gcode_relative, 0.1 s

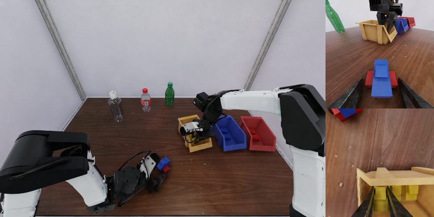R 333 -150 40, -8 32 -94, 96 27 1, 26. L 207 16 18, 64 -70 -31, -74 -68 0, 71. Camera -80 6 575, 77 0 -63, 0 -100 0

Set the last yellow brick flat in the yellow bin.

T1 G91 G1 X0.0 Y0.0 Z-0.7 A0.0 B0.0 C0.0 S23.2
T2 G91 G1 X0.0 Y0.0 Z0.0 A0.0 B0.0 C0.0 S71.7
